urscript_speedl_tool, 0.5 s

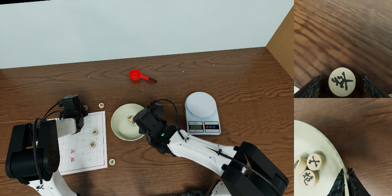R -7 715 299, -17 74 65, 97 25 -3, 6. L -384 796 386, -43 70 57, 81 2 59, 39. Camera 813, -2 87 50, 100 2 0

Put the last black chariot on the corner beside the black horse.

speedl(in_tool([0.000, 0.000, 0.000, 0.00, 0.00, 0.00]), a=5) # right
rq_move(255) # right
speedl(in_tool([0.084, 0.019, -0.080, -0.07, 0.09, -0.03]), a=5) # left
rq_move(147) # left
